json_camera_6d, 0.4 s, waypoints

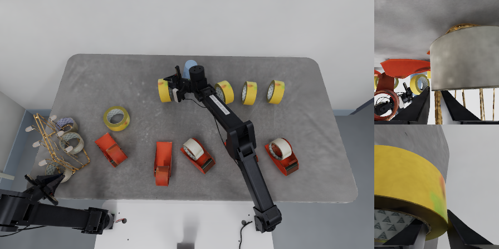R -95 -201 967, -86 -24 45, -14 -73 -66, 19. L -494 203 821, 49 -43 76, -82 -54 22, 10. Camera 907, 1 -42 -91
{"right": {"position": [-0.095, -0.201, 0.967], "rotation": [-0.491, 0.635, -0.596, -0.145, -0.734, -0.663], "gripper": 0.019}, "left": {"position": [-0.494, 0.203, 0.821], "rotation": [-0.311, 0.725, 0.615, -0.815, -0.536, 0.220], "gripper": 0.010}}

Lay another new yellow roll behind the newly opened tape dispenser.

{"right": {"position": [-0.100, -0.196, 0.947], "rotation": [-0.465, 0.723, -0.511, -0.256, -0.662, -0.704], "gripper": 0.000}, "left": {"position": [-0.492, 0.208, 0.833], "rotation": [-0.309, 0.722, 0.619, -0.805, -0.545, 0.234], "gripper": 0.022}}
